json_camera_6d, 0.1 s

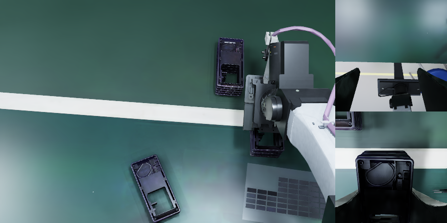R 191 18 823, 4 -6 100, 100 6 -3, 55. L -297 13 548, 2 1 100, 100 6 -2, 87. Camera 809, 0 -44 -90
{"right": {"position": [0.191, 0.018, 0.823], "rotation": [0.060, -0.997, -0.057, 0.997, 0.062, -0.034], "gripper": 0.055}, "left": {"position": [-0.297, 0.013, 0.548], "rotation": [0.064, -0.998, 0.007, 0.998, 0.064, -0.021], "gripper": 0.087}}

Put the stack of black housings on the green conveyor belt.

{"right": {"position": [0.237, -0.012, 0.838], "rotation": [0.067, -0.996, -0.063, 0.997, 0.069, -0.037], "gripper": 0.050}, "left": {"position": [-0.297, 0.013, 0.548], "rotation": [0.064, -0.998, 0.006, 0.998, 0.063, -0.022], "gripper": 0.087}}
